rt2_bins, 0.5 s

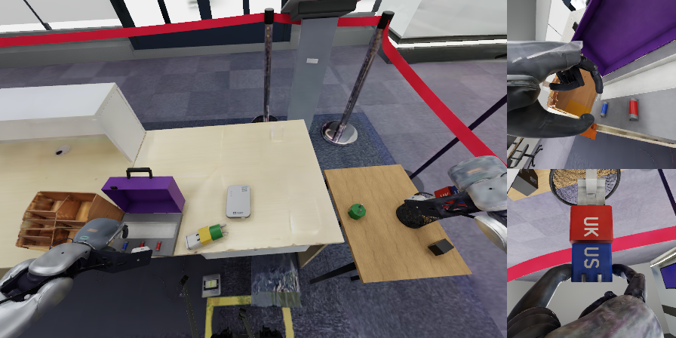R 437 -576 204, -3 -82 -57, 98 -14 15, 44, tips 72 91 130, 62 147 131, 38 110 68, 21 117 74, -1 120 70. L 383 388 53, 0 22 -98, -100 2 1, 40, tips 54 -94 136, 43 -148 137, 17 -116 74, -1 -125 83, -22 -128 77. Camera 227 -33 638, 58 1 -82, -3 -100 -3

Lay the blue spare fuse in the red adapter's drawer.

0 128 128 128 128 128 128 181 128 128 128 128 128 128 128 128 128 128 128 128 128 128 128 128 131 113 128 128 126 147 128 128 128 128 128 128 128 128 128 128 128 128 128 128 128
